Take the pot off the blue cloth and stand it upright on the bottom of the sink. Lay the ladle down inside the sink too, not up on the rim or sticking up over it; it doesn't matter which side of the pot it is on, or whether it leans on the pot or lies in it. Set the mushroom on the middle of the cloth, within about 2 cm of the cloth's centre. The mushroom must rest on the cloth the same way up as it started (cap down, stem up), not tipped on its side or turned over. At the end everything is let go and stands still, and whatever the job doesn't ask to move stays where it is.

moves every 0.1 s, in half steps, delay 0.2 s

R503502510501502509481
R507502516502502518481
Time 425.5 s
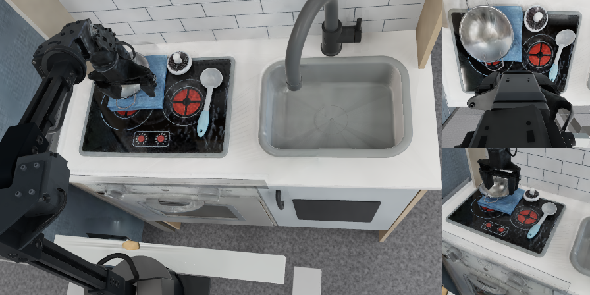C566 R429652331504600501400504508052

R517506533504504534490
R525508544504508545500
R534508550504510545500
R535510548504510545500
R523520535501508535500
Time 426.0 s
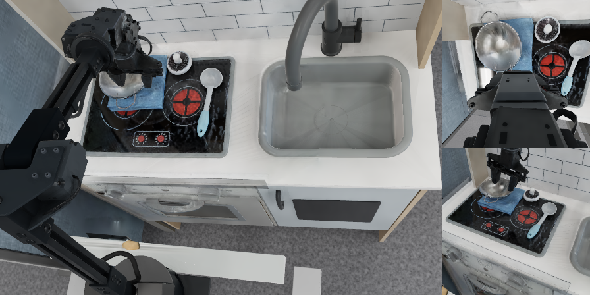C566 R428653338476597503404475511034

R514530525499506523500
R499532513500502511500
R493530506
R496518500
R499508497
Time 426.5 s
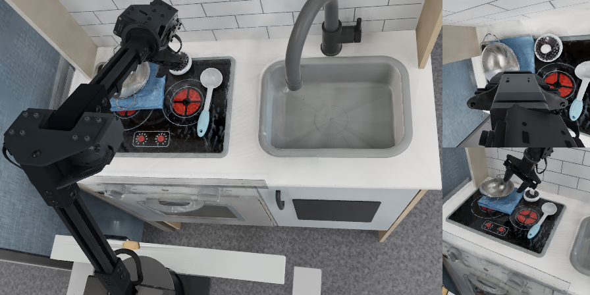C566 R430658346454588506413453516034

hold
hold
R492518499
R482536502
R479540498
R479538494
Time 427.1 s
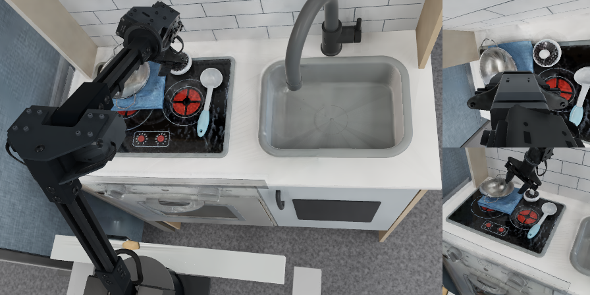C566 R430660348454588509413453516034

R488524493497498501466
R494512493497498501466
R498504495498498499481
R500502496498498499495
R500504496498498499495
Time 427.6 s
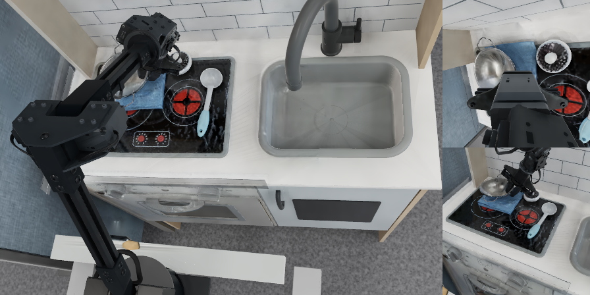C566 R427666348453588508413453516006

R500504496499498497495
R501476492
R501450492
R506446485
R508444484
R508462490
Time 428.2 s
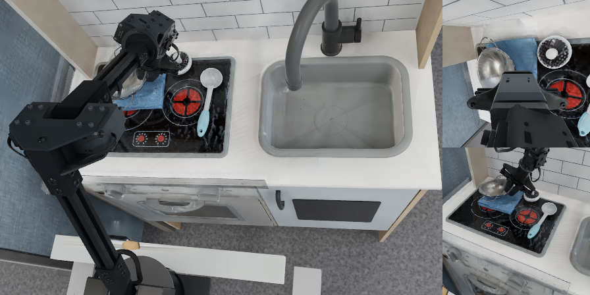C566 R427663346454588506413453515006

R506484496
R505494498
R507494498
R505494498
R507494498
R505494498
R504496500
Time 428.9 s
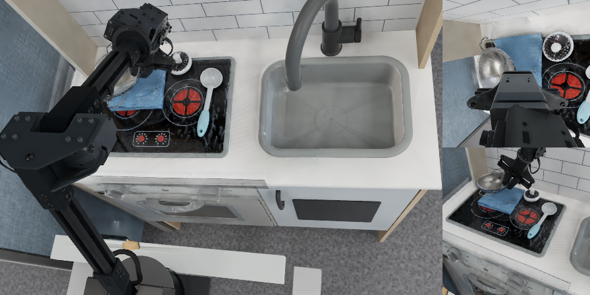C566 R427658345454588506413453514005

R502496501
hold
hold
R518500488502498501496
R538500474500494500496
R572498453499492502496
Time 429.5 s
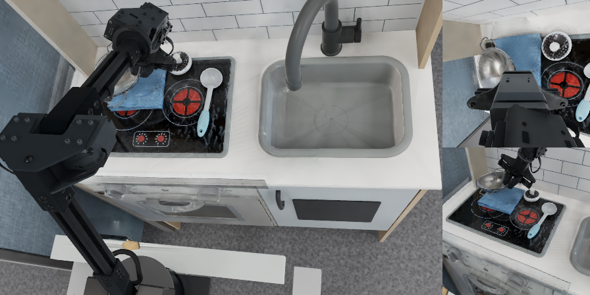C566 R427657344454588507413453514005

R596498441500492500496
R613498433500492500496
R617498428502492501496
R617500426500494500496
R617498426500494500496
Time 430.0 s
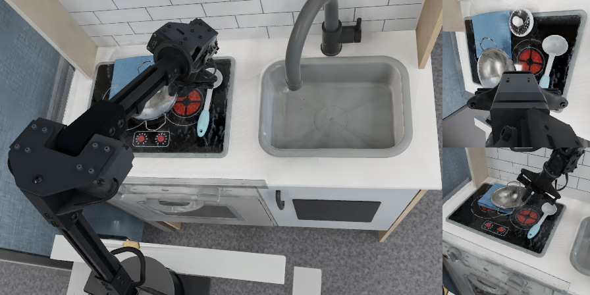C566 R447657331453588502412453505005

R618498430502492501496
R620502431500492500496
R626508457500492500496
R633518479502490501496
R629532512500490500496
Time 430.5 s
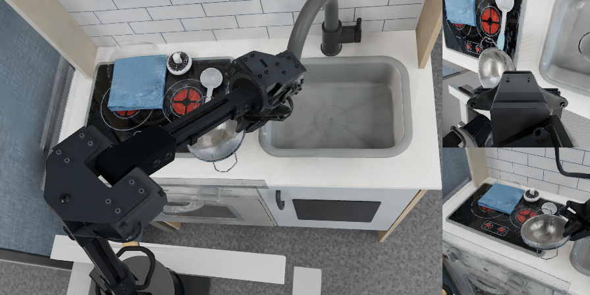C566 R478656312454588496412453494005

R619540532499490502496
R592554566502486501496
R569566592500486500496
R542584590499486502496
R519600583499484502496
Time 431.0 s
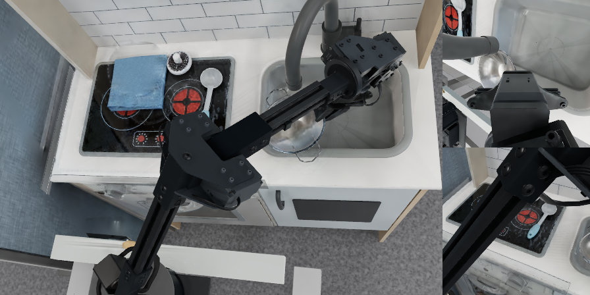C566 R505663322455589493413454484005

R496596554497488501496
R485590528499492502496
R485560511
R493538508
R495520507503498499525
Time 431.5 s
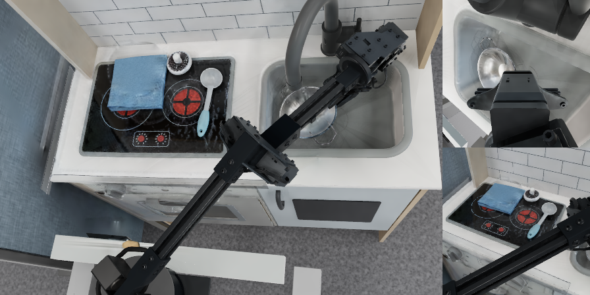C566 R507681331454588487415452479005

R497512507503498499525
R495506507500498500517
R495504507
R495506507
R493506506
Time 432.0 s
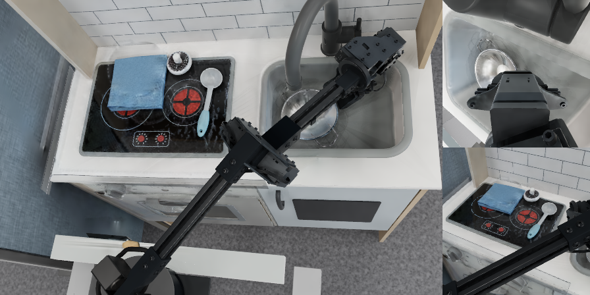C566 R507683332455588489414453479028

R494506504
R497504503
hold
hold
hold
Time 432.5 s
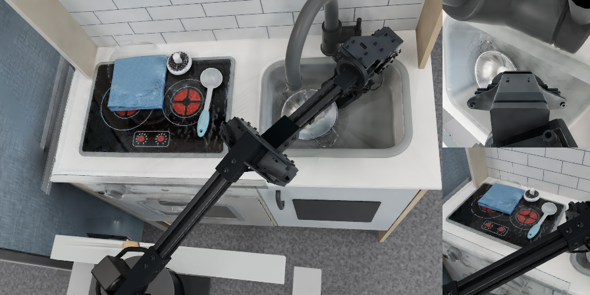C566 R506684333455588488414453479028

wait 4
R508478501
R517458500501502498500
R508458486502506494500
R496476477500508494500
R480460458498508493500
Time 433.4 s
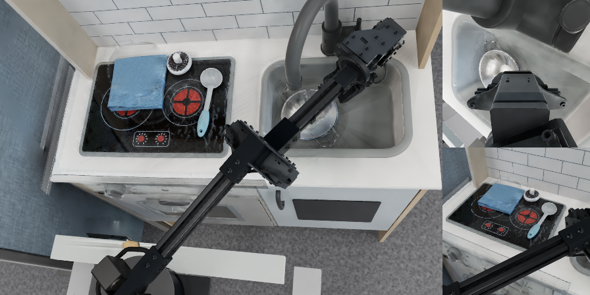C566 R507680333456589488414454478028

R464442428500514483500
R448438404502520477500
R420434402501524475500
R399428402500528472500
R378430443501528470500
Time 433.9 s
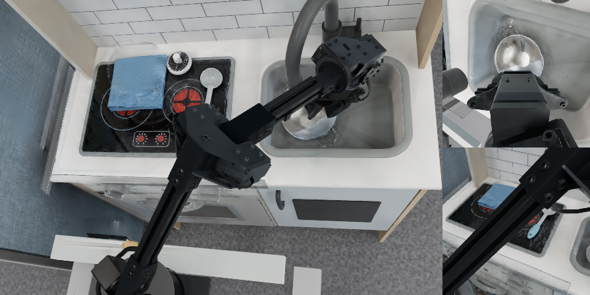C566 R499673323463593492408462486028

R369438483501526470500
R373458538504514474500
R387478569503512475500
R394490572500512478500
R397492571500510478500
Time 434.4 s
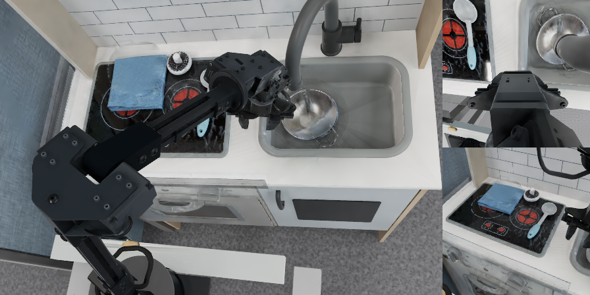C566 R474662319484599499402484512028

R416502559502506484500
R437512546503502488500
R468524526501500492500
R486538509
R497526503
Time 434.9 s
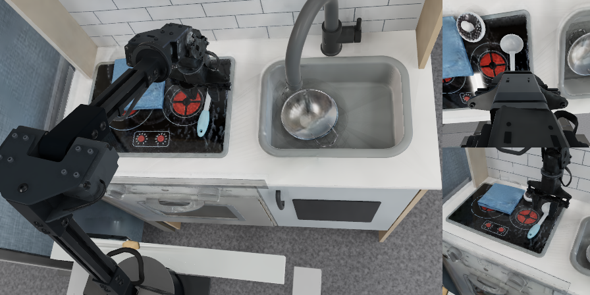C566 R454663333499600499402499521028

R501512498
R501504496
hold
R501502496
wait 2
R501520498
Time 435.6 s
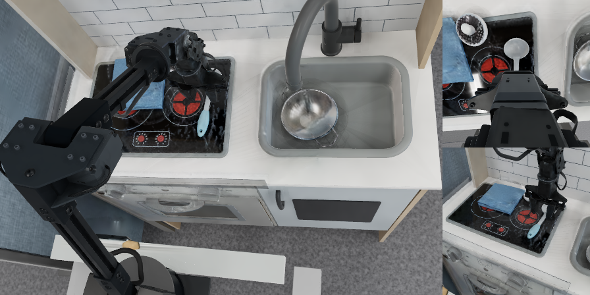C566 R454666334499600499402499521028

R500540500
R499544497
R498542493
R497524492497502501472
R497512492497502501472
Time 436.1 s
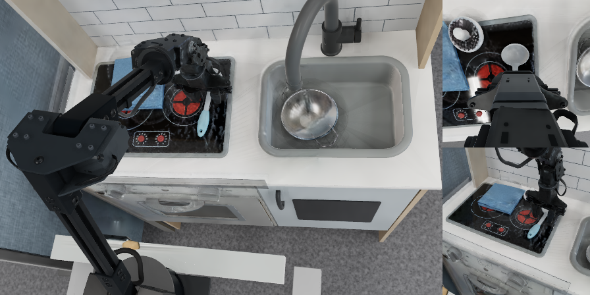C566 R455672336500600502402500521028

R498504495500500500485
R498504495500500500492
R498504495497500501492
R498502495497500501492
R497478497
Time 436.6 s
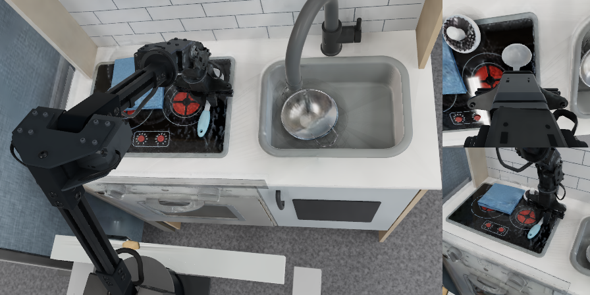C566 R455673335500600501402500522009

R497454497
R499446497
R501442503
R501464503
R503480508
R503488508
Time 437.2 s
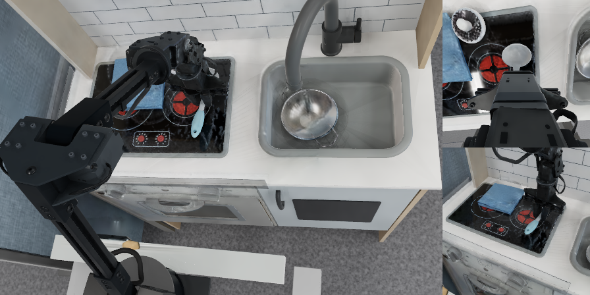C566 R454666333499600498402499522009

R504488506
R504488506
R502488507
R502492505
R501496503
hold
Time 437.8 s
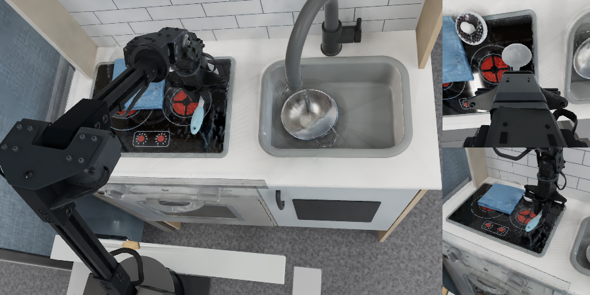C566 R454665333499600498402500522009

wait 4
R518502486500504500492
R535506471
R566510447500510500492
R592516425500518500492
R608518416500522500492
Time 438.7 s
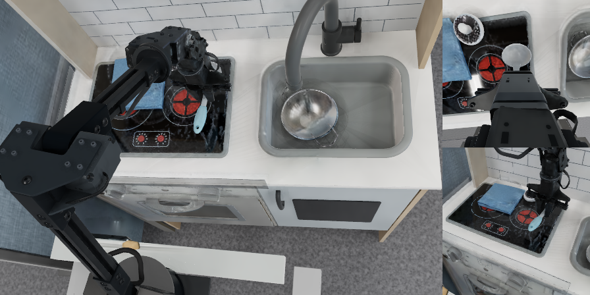C566 R457664332500600500403500523009

R613516415499522502492
R624510437500524500492
R632508455500526500492
R635502484500522500492
R637502502499522502492
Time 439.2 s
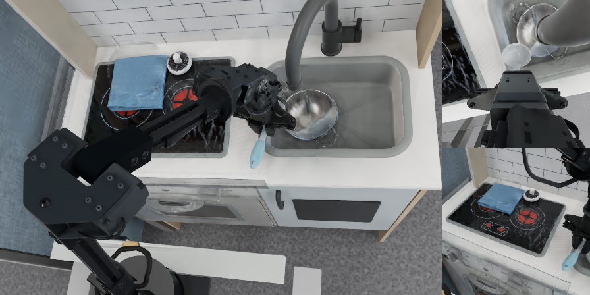C566 R483666316500600501407500537009

R630516525499520502492
R622528539499518502492
R597544543497516503492
R574550542497514503492
R531574531499514504492
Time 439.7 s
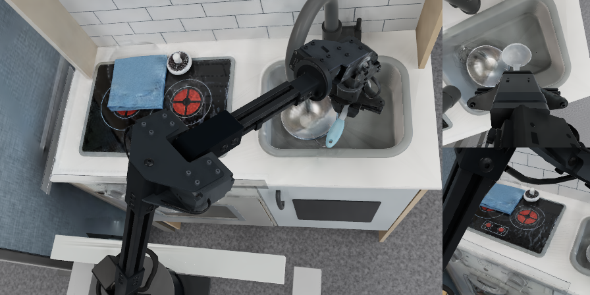C566 R514666323501600502413500549009

R503592525499512502492
R489594513499508504492
R488586508
R491562505
R493548502
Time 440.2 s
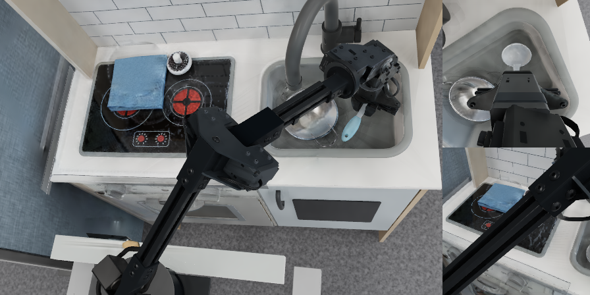C566 R520682329500600500419500558009

R496528500500500500514
R497514501500500500513
R497510501500500500510
R496510500
R496510500
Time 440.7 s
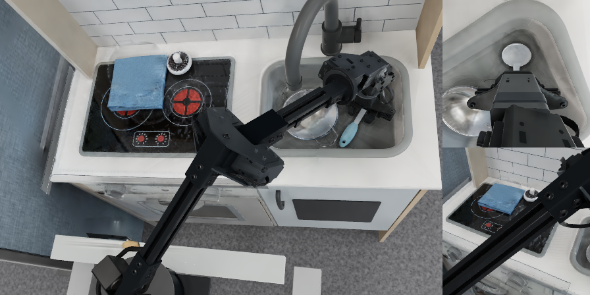C566 R520689329500600500419500558021

R498510499
R498508499
R498504499
R498502499
hold
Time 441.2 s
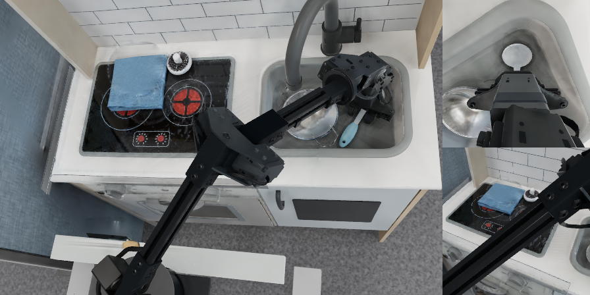C566 R520689329500600500419500558021

R499478502
R498456499
R489428485
R479404470
R448408445500496500500
R424426425500494500500
R400442431501494498500
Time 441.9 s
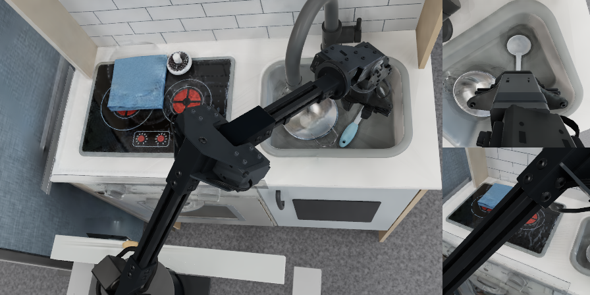C566 R516678326500600500419500558021

R388448445503494499500
R377454484503492499516
R371458516501488498516
R379464551501488498509
R387468574503488499500
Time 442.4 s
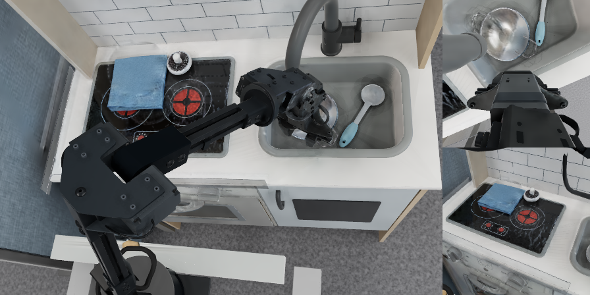C566 R491666314499600499416500555032

R393474587502486501500
R394474594500486500500
R396472601501488498500
R394478596500488500500
R401482588499488502500
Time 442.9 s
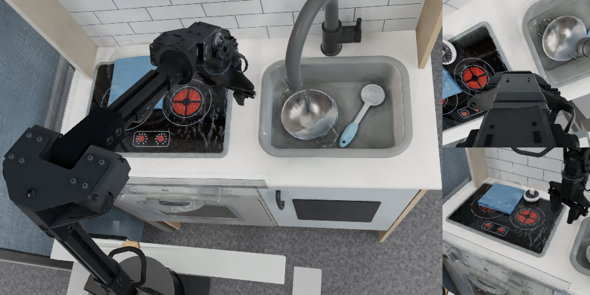C566 R464659333500600501414500550036

R409482583500490500500
R429498565498492499500
R444512549498492499500
R470526522
R488534508
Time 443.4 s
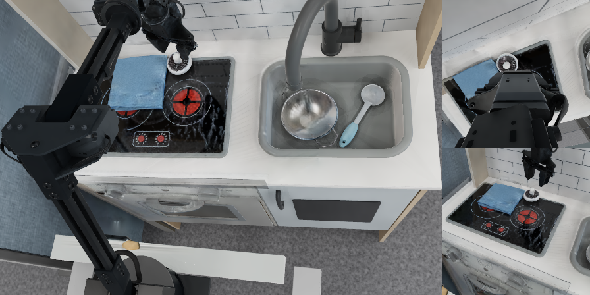C566 R443656352500600501410499544036

R499522502
R502508501
hold
hold
hold
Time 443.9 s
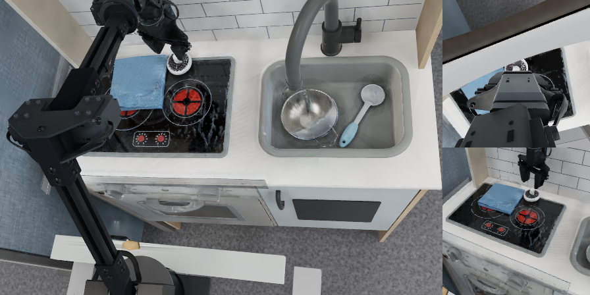C566 R440660354499600499410500543036

R503520499
R502540501
R502544501
R500542494
R500524494497500501464
R500510494497500501464
R500504496500500500478
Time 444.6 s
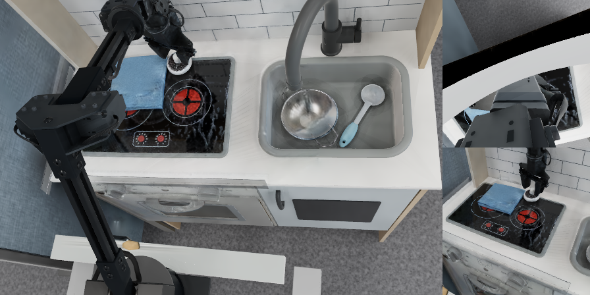C566 R441667355500600501410499543030

R501502498500500500488
R500502496498500499488
R500502496498500499488
R501478496
R499452497
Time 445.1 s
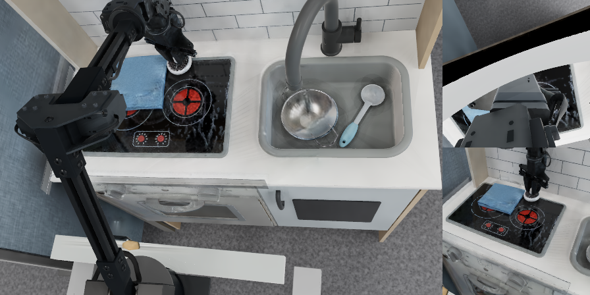C566 R441667355500600501410499544013

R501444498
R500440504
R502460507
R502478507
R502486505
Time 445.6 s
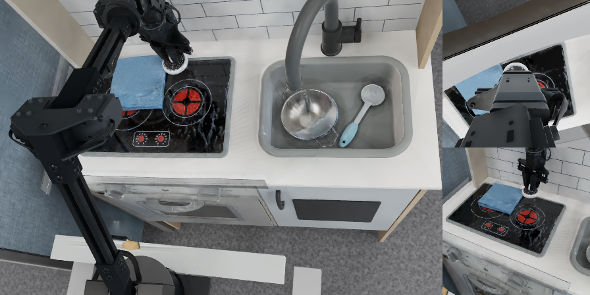C566 R440661353499600497410501543000

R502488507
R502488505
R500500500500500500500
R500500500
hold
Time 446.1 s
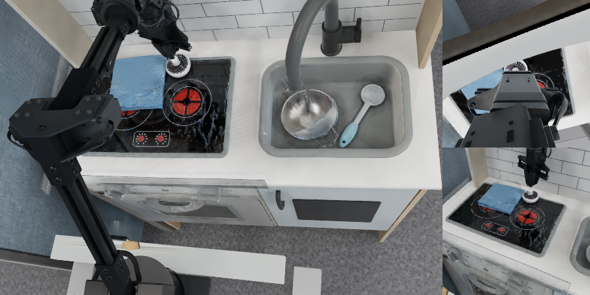C566 R441660354500600498410501543000

hold
R500498500500500500537
R500498500500500500537
R500500500500500500527
R500500500500500500507
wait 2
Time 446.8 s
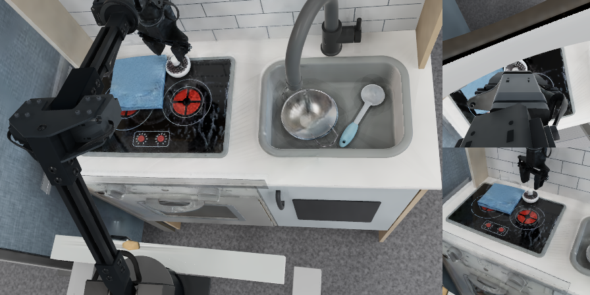C566 R441660354499600498410501543036

hold
R499522497
R498546495502500501500
R498550495
R497548490
R498534493497500501464
R498520495497500501464
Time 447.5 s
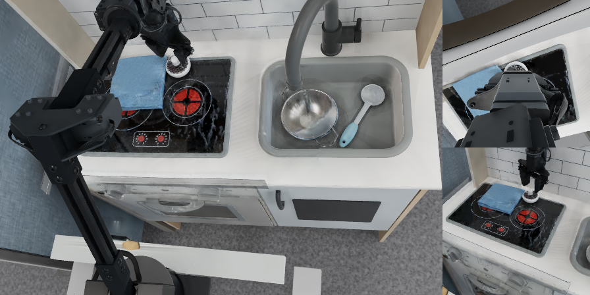C566 R441665354500600501410499544036

R498512495498500499478
R497510497500500500489
R497510497499500502489
R498510495497500501489
R498508495
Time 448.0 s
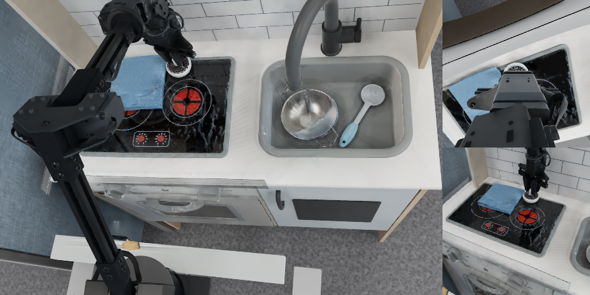C566 R441666354500600501410500544012

R499506497
R500506496
R499506497
R499504497
R499504497
hold
R499504497
R499502497500500500514
R499502497500500500512
R499502497500500500509
R502492507
R503490508
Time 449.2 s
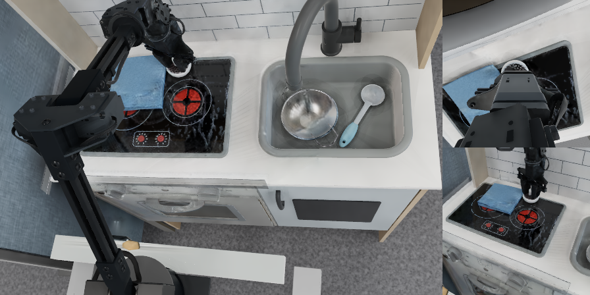C566 R440669353500600499410500544023

R502490507
R501496503
R500504500
hold
hold
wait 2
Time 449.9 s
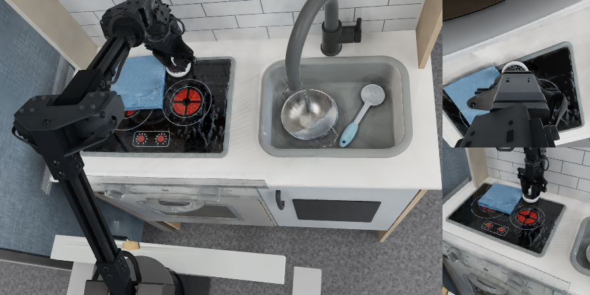C566 R440669353500600500410500543023

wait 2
R500500500500500500477
R500500500500500500477
R500500500500500500488
R500500500500500500488
R500500500498500499488
R500478500
R501458498
R501454498
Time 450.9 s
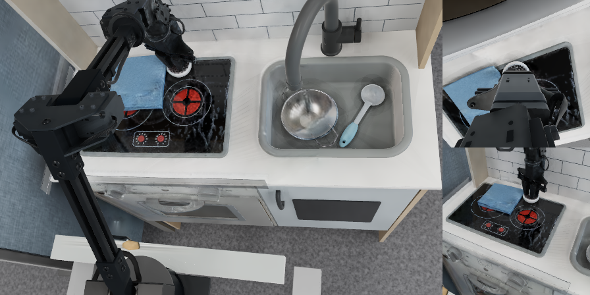C566 R440669353500600500410500543013

R500450504
R502466507
R502480507
R500490504
R500490504
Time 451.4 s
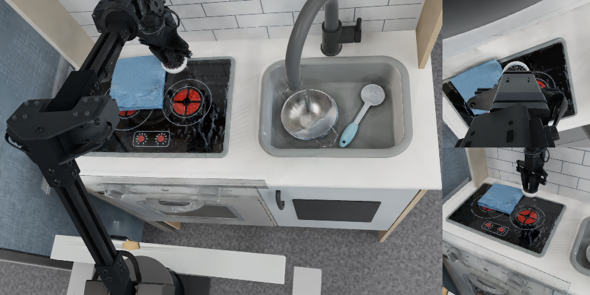C566 R440663352500600498410501543013

R500490504
R502490505
R501494503
hold
hold
hold
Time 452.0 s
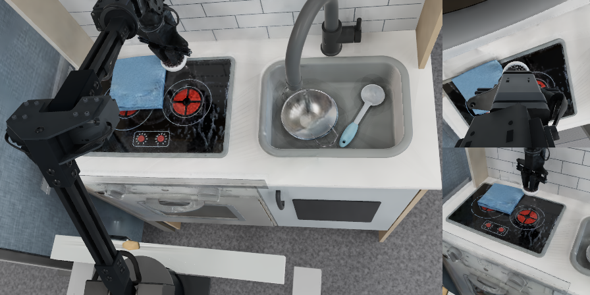C566 R440662352500600498410500543013

hold
R476496495
R449494487
R414494479
R391496472
R411522474498494499490
R439544480498494499490
R471550486
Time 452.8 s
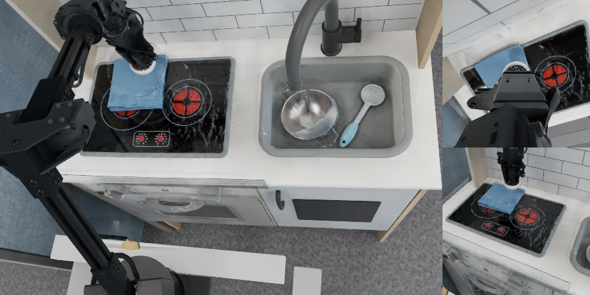C566 R422659350499600500410500544013

R493544491
R499534491496498500519
R499522491496498500519
R500514494498500499515
R500514494
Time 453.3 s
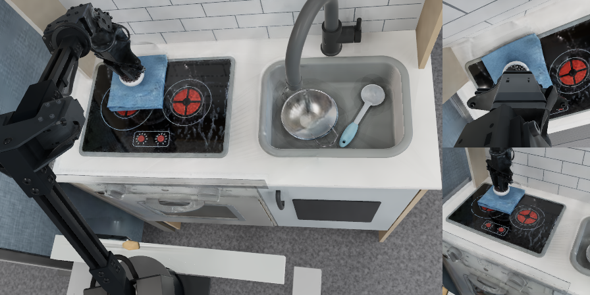C566 R419664349500600501410499544022

R498514493
R498512493
R498510493
R499508497
R501504498
